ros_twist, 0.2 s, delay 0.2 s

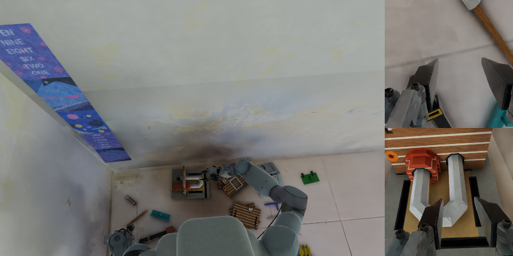R 416 -34 70, 5 78 -62, 100 -5 1, 36. L 137 375 57, 20 0 -98, 97 -11 19, 45. Camera 64 36 1572, 41 -3 -91, -8 -100 -1

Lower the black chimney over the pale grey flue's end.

right_twist: {linear: {x: 0.000, y: 0.000, z: 0.000}, angular: {x: 0.00, y: 0.00, z: 0.00}}
right_gripper: {position: 0.036}
left_twist: {linear: {x: -0.035, y: -0.031, z: 0.000}, angular: {x: -0.20, y: 0.12, z: 0.19}}
left_gripper: {position: 0.044}
